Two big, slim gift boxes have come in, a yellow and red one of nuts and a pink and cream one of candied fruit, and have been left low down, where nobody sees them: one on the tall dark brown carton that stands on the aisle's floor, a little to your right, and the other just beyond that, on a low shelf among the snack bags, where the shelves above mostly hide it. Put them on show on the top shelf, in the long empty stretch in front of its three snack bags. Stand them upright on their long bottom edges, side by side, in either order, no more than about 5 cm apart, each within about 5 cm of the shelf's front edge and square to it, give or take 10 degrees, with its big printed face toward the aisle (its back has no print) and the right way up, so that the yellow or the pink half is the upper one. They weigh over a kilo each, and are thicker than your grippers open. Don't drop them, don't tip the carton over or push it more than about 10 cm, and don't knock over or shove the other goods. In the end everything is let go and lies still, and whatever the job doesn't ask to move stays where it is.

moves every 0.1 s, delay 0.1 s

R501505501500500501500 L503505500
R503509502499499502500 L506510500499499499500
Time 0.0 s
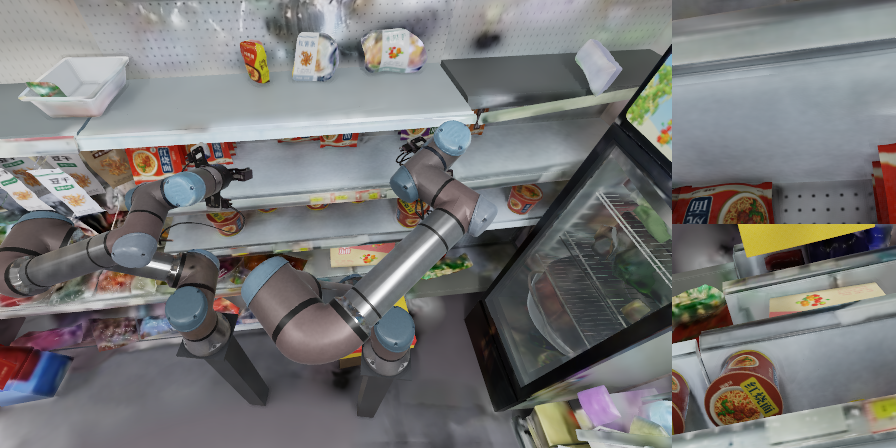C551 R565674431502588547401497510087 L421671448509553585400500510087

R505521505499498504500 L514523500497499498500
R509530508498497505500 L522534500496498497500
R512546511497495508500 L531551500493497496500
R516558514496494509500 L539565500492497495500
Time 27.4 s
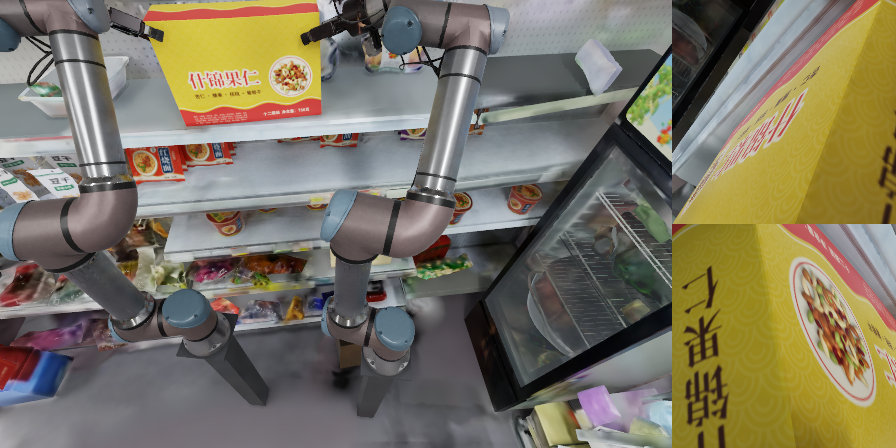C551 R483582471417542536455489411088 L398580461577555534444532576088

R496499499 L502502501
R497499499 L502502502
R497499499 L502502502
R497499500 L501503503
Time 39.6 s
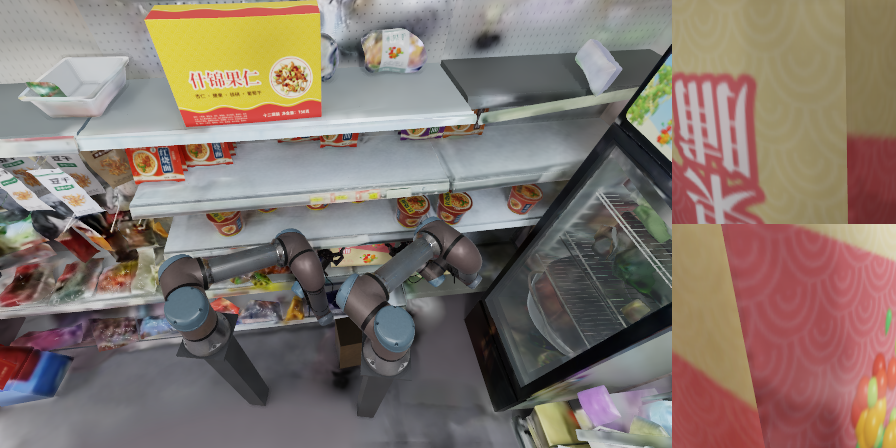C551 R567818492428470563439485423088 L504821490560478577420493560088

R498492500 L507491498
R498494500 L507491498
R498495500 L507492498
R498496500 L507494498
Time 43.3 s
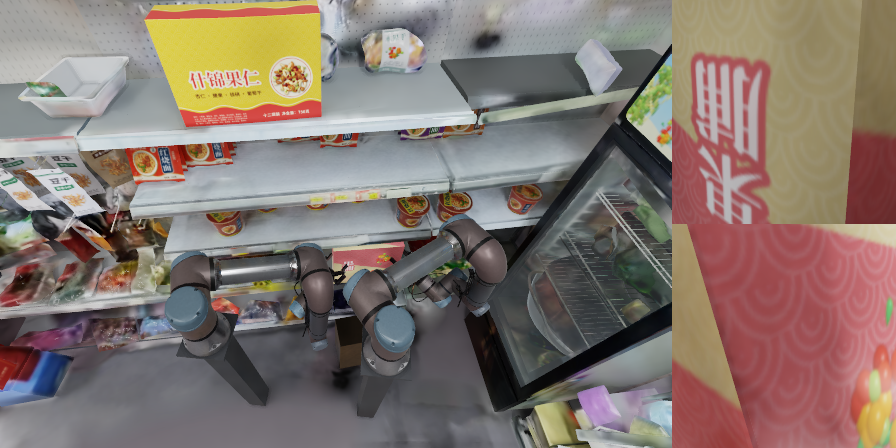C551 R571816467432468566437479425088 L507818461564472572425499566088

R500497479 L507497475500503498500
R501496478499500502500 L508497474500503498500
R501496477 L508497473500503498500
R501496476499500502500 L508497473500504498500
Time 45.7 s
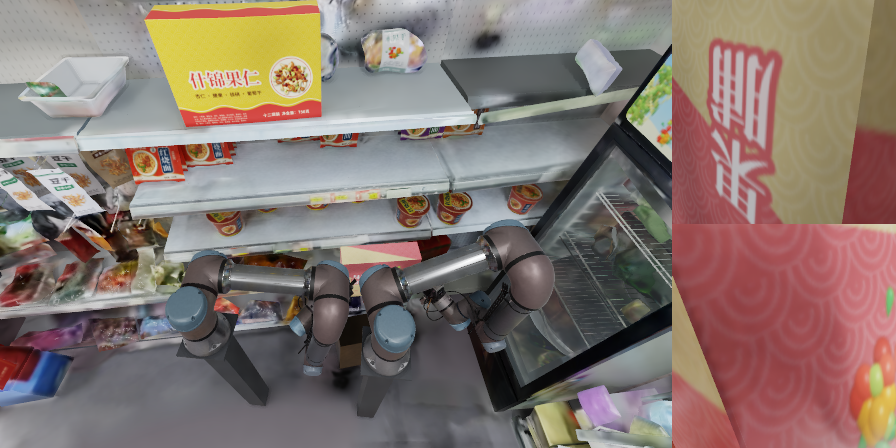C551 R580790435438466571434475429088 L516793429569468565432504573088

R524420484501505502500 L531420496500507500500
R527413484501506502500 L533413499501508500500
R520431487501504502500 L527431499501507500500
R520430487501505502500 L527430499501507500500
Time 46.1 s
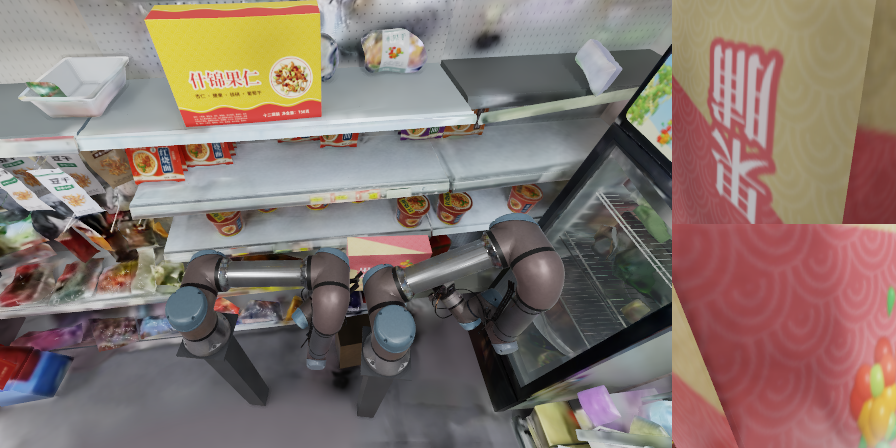C551 R587773432442465574430475433088 L522776428572468562436504576088

R521427486502505502500 L528427499500507500500
R524420486502505502500 L530420499500508499500
R525412485502506501500 L532413500500508499500
R518431488502504501500 L525431499500506499500
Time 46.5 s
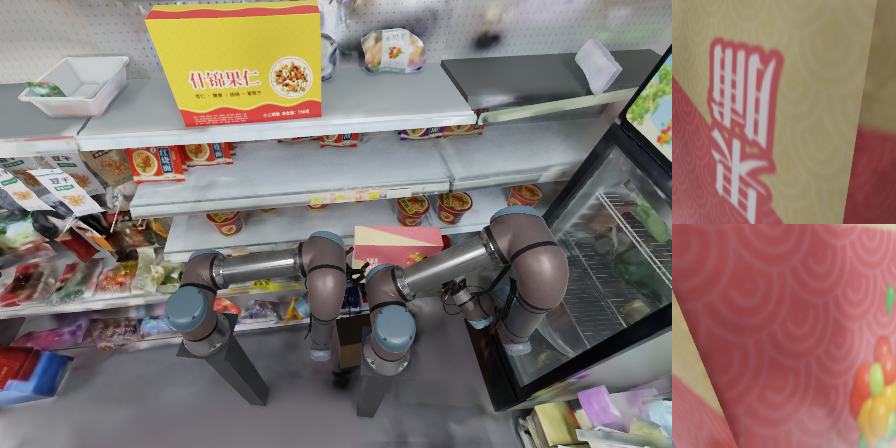C551 R593756429446464576427475436088 L529759429574468558439504579088

R518428489501504501500 L525429499500506500500
R517426490502504501500 L524426499500506500500
R518417490502504501500 L525418499500506500500
R518410490502504502500 L525410499501506500500
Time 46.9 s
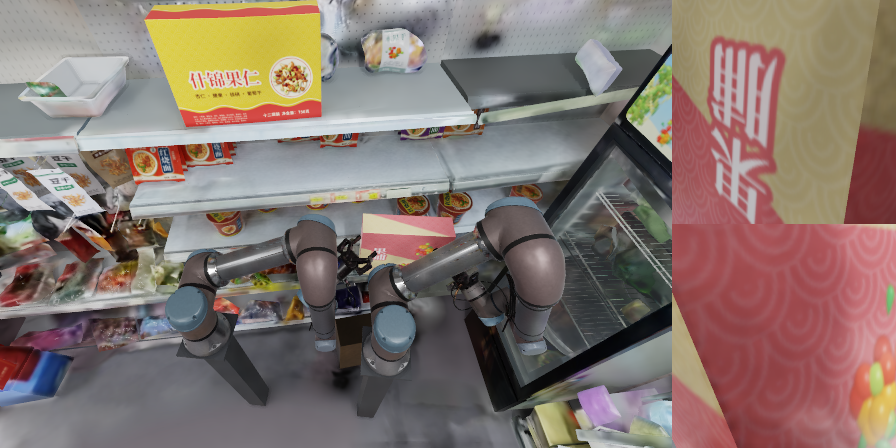C551 R598738426450463578424475440088 L534741429577468555443504582088

R513429492502502501500 L519429498501505500500
R512426493502502501500 L518427498501505500500
R511424494 L517424498500504500500
R512416495502502501500 L517416499500504500500
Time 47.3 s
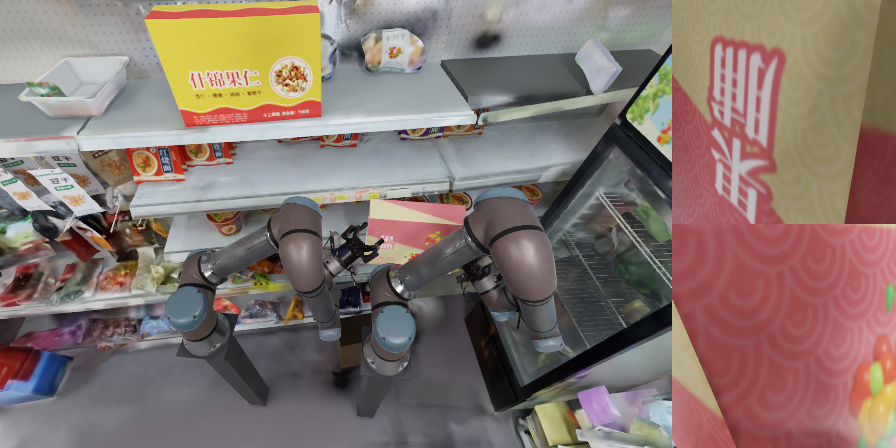C551 R603720424453462579423475442088 L539723430579467552446504584088

R511408496 L516409499500504500500
R507427497 L512428498
R506425498 L511426498
R505422499502500501500 L510424498
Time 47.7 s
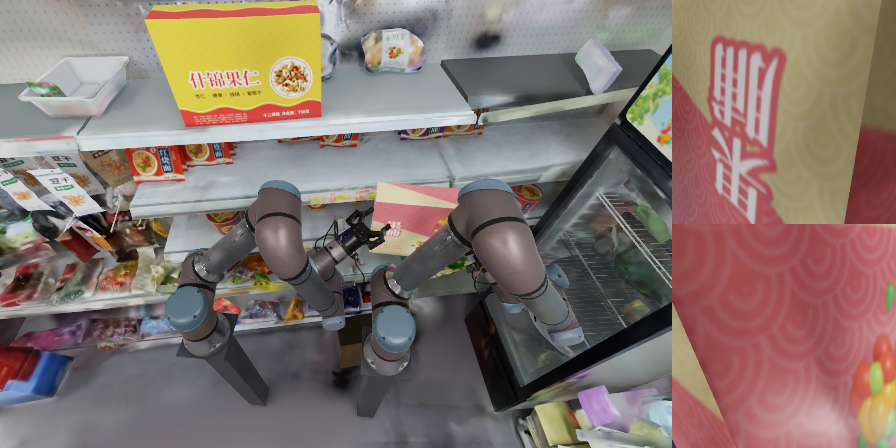C551 R606701423455461580422475443088 L542704430580467551447504585088

R505415500 L509416498
R503407501 L508408499
R501427501 L505427499
R499425502502499501500 L504424499500500499500
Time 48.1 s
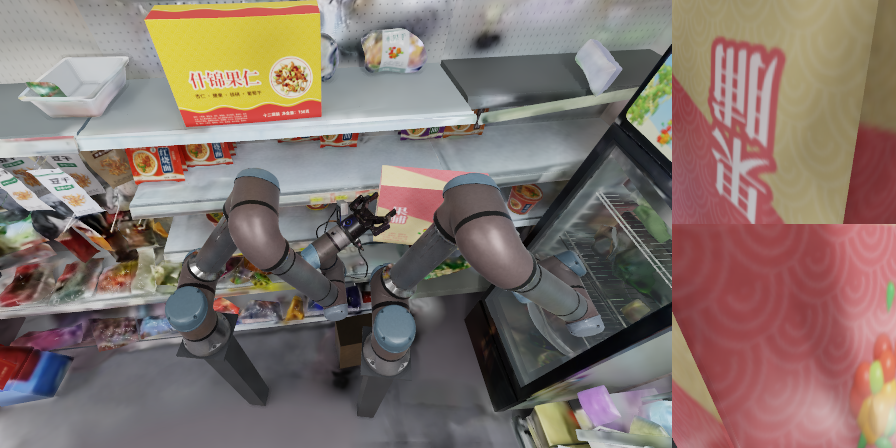C551 R608682423456459580422475443088 L545685430580468550448503585088

R497422504 L502422499500499499500
R496415505502497501500 L501414499
R493408507502497501500 L499407498500498499500
R493427506501497501500 L499427497
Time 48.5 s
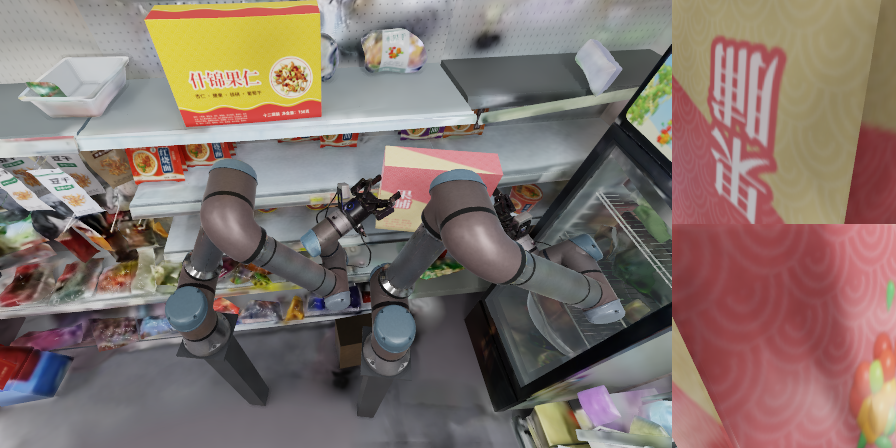C551 R609664424455458579422475443088 L545667431579467551447504585088

R491425507502496501500 L497425497501498500500
R489423508502496500500 L496423497501497500500
R488415510502495500500 L494416497501496500500
R489431508502496500500 L495432497
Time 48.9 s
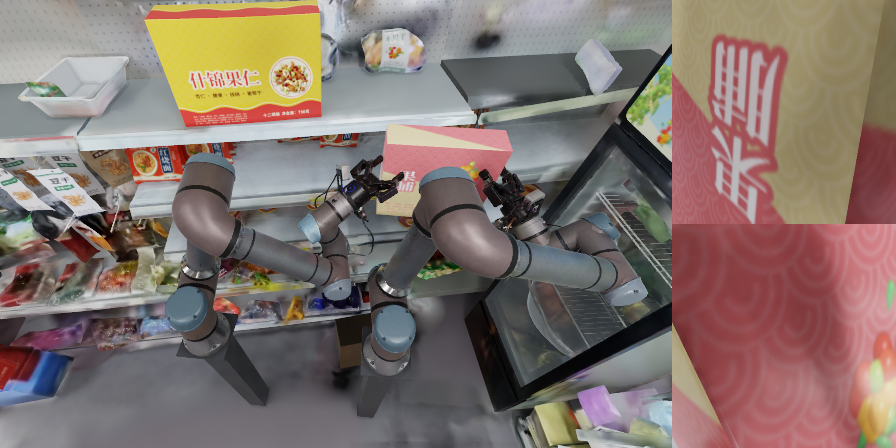C551 R608645426454457578424474441088 L544649431578467553445504583088

R486427509502495500500 L493429497500497500500
R484424511502495501500 L491426497500496500500
R481416513502494501500 L489418497500495500500
R483432510501495500500 L491434497500496500500
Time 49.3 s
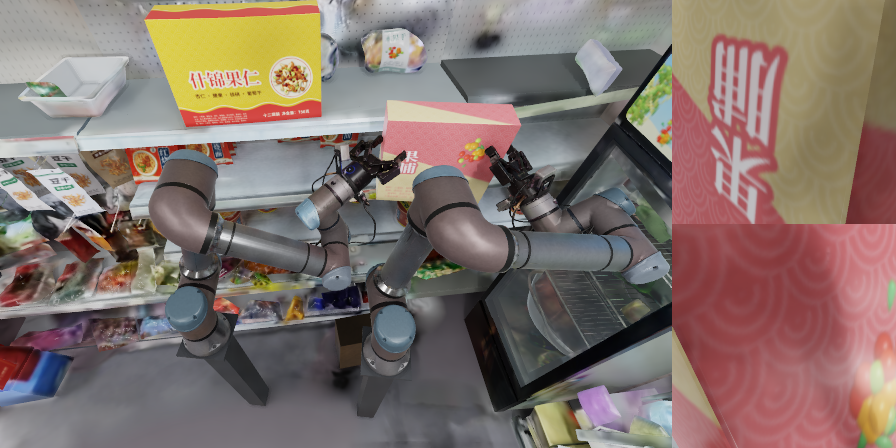C551 R606628429452456576426475438088 L542631432576467556442504581088

R481429512501494500500 L489430497500496500500
R480426513501493500500 L488427497500495500500
R478418515502493501500 L486420497500495500500
R477413519502492501500 L485414500500494500500
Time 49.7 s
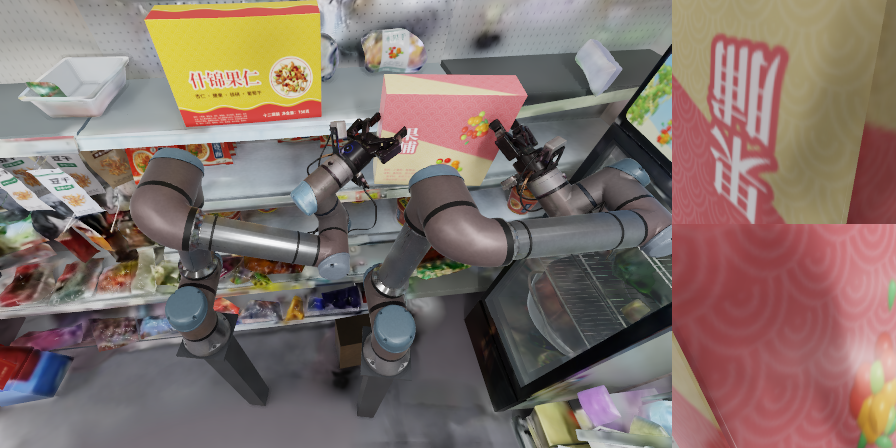C551 R603611432449455573428475435088 L539614432573467560438504578088

R480431515502494501500 L489433500500496500500
R480430518502494501500 L488432502500496500500
R481436523502495501500 L489438508500496500500
R481437528502495502500 L490439514500496500500
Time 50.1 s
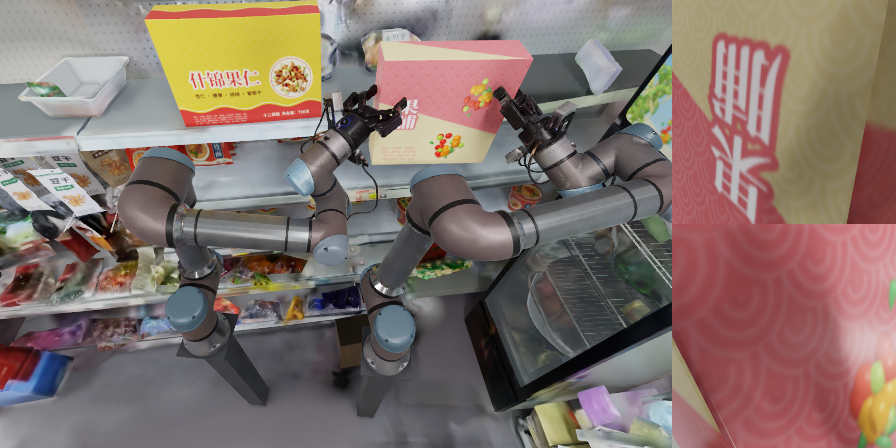C551 R600593437446454570432475431088 L536596433570467564434504575088

R483445530502496502500 L491448518
R485454530502496502500 L492457522
R487466528501497502500 L495468522
R490475526501498502500 L497477521500500499500
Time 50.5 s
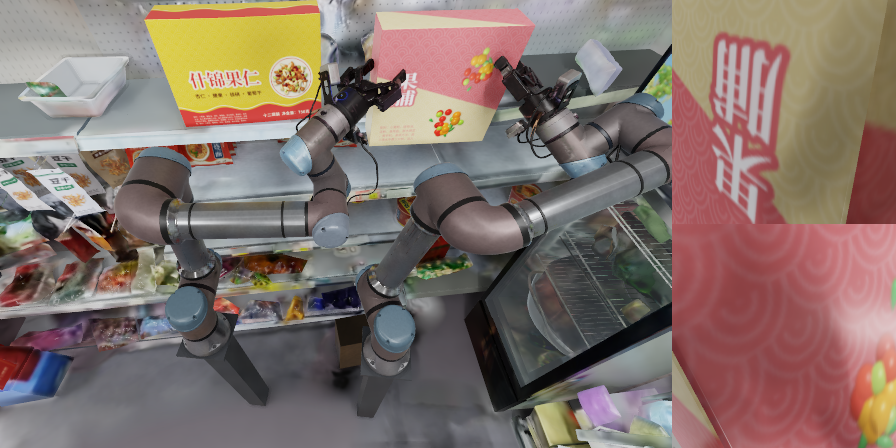C551 R597580444445452568435474429088 L533583438567467566431504573088

R492482524 L499484520
R493485523501499502500 L500488520
R493487522 L500490519
R493487522 L501491519
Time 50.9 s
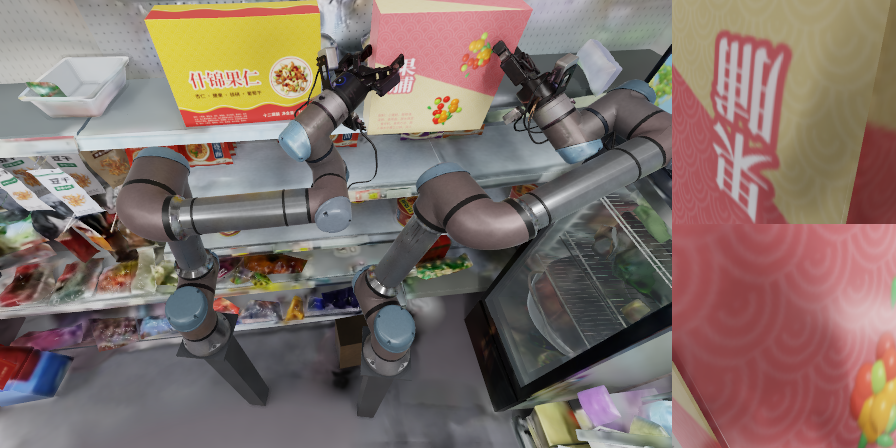C551 R596575451445450567436474428088 L532578443567466566431505572088

R493488522502499501500 L501491519499501499500
R493488521 L501491519
R493491521502499502500 L502494520
R494493521 L502496521
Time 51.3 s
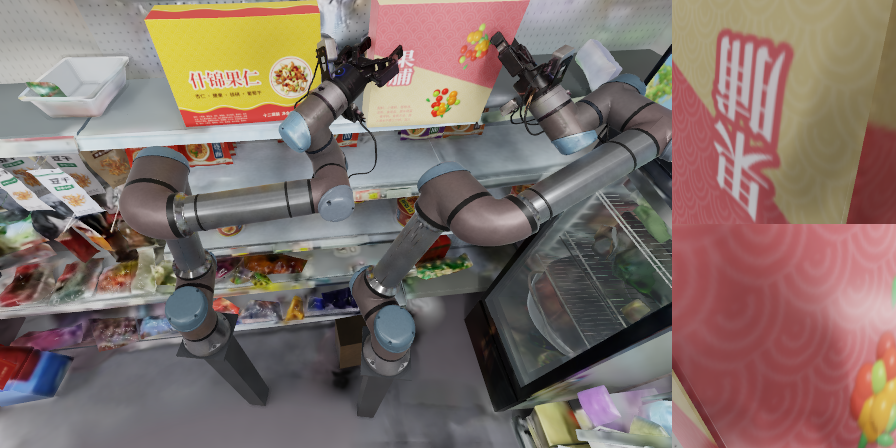C551 R596573456445449567436473428088 L532576448566466567431506572088

R494495522 L503498521
R494496522501500502500 L503499522
R494496523 L503500522500502500500
R494496523 L503501522
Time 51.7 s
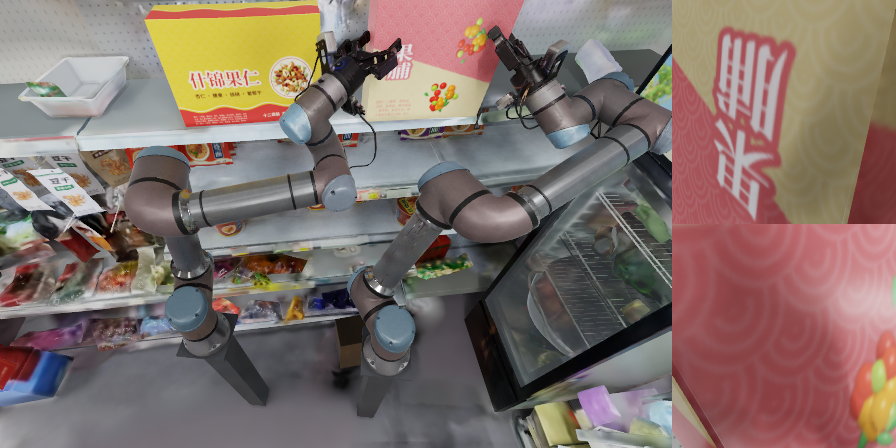C551 R596572462446448566437473427088 L531575454566466567431507572088

R494497523502500501500 L503501523
R494497522 L503501522499502499500
R494498522502500501500 L503502522
R493499522 L503503522
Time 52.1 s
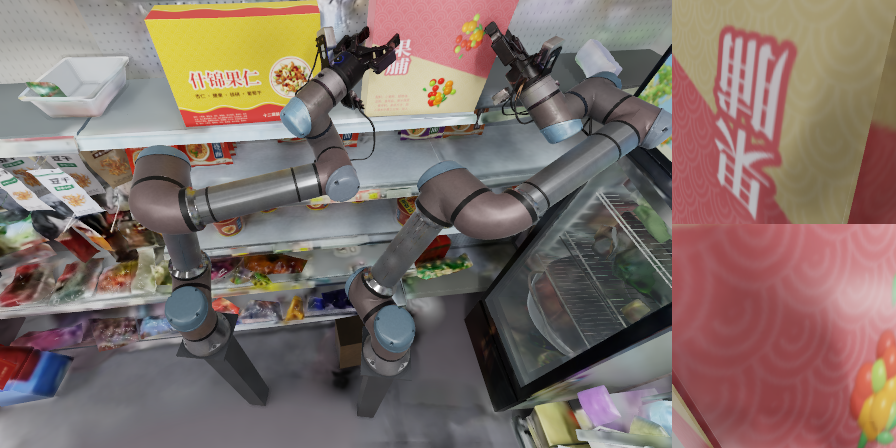C551 R596572468447446566437472427088 L531574460566466567431507572088

R493500523 L502504522
R492500523 L502505522
R492501522 L502505521
R492501521 L502505520
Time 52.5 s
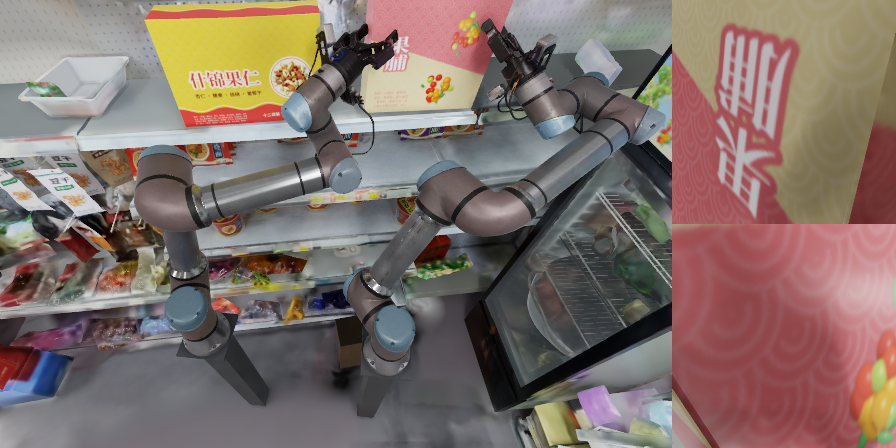C551 R595572473448446566437472427088 L531575466566465567431508572088

R492500519 L502505519
R492500518 L502505517
R492500516 L502505515
R493499513 L503504512
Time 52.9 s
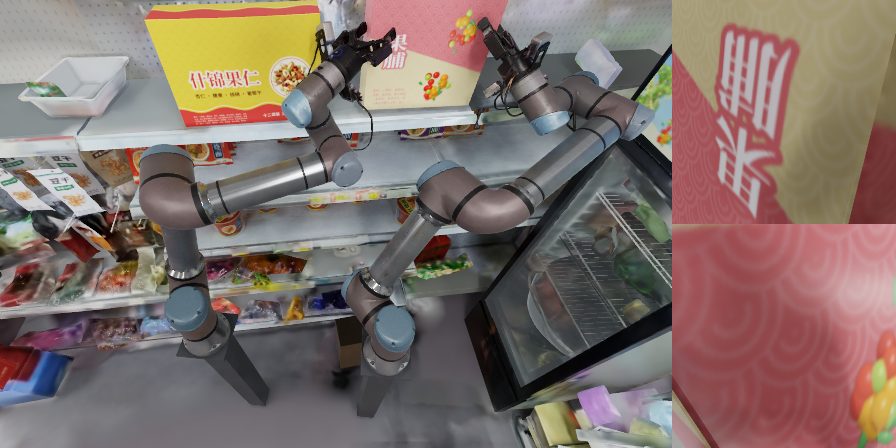C551 R595573479448445566437472427088 L531575471566465567431508572088

R493501510 L504506509
R494503508 L504508507
R494505506 L504509505
R494505505 L504510504
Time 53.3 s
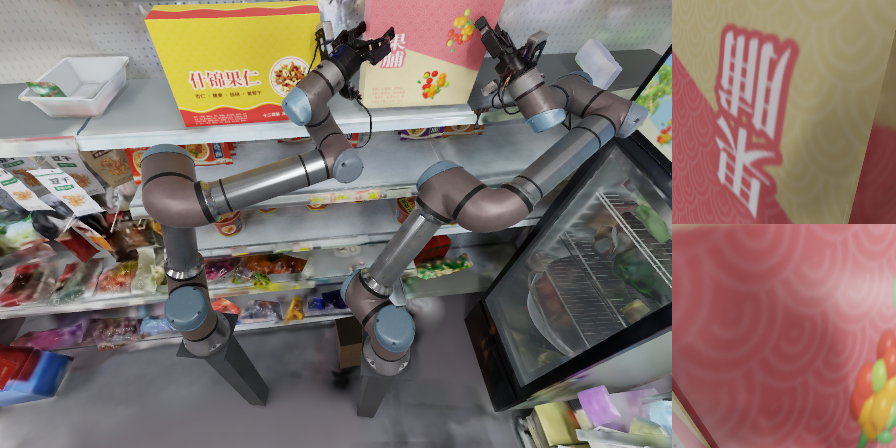C551 R595574482448445566437472427088 L530576474566465567431508572088

R494506504 L504510503
R494506504 L505511503
R494505503 L505510502
R494504503 L505509502
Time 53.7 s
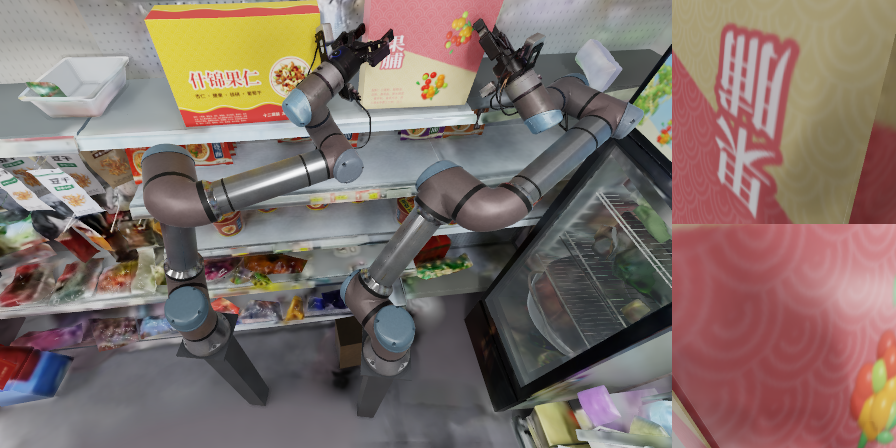C551 R595576483448445566437472427088 L530578476566465567431508572088

R494503502 L505508501
R494503502 L505508501
R495503501 L505508500
R495502501 L505507500
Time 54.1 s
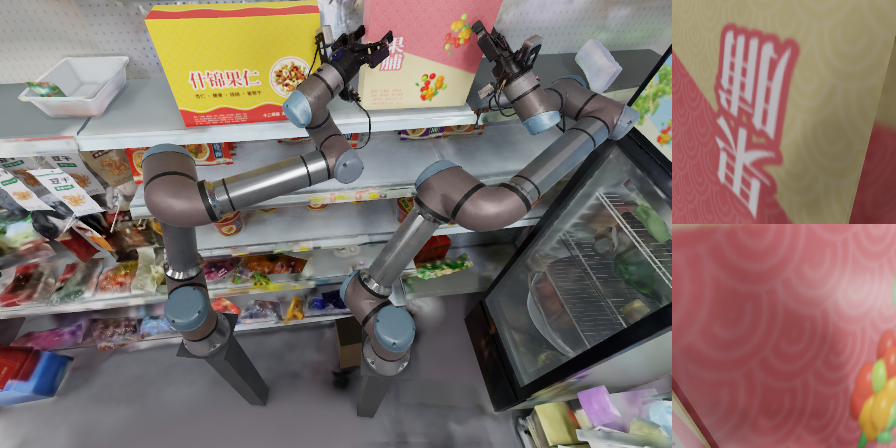C551 R594577484448445566437472428088 L530579476566465567431508572088

R495502501 L505507500
R495502501 L505507500
R495502501 L505507500
R495502501 L505507500
